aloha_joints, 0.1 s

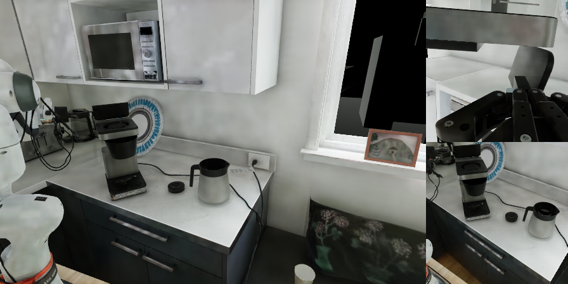R joints 23 4 27 -114 -87 91 116, 568 257 381, 76 -64 -10, 64 76 -4, 1. Camera -294 -694 649, 87 33 -35, 35 -94 -2
[0.405, 0.077, 0.476, -1.985, -1.521, 1.587, 2.019, 0.01]

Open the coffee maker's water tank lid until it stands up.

[0.423, 0.117, 0.486, -1.947, -1.552, 1.541, 2.050, 0.00]
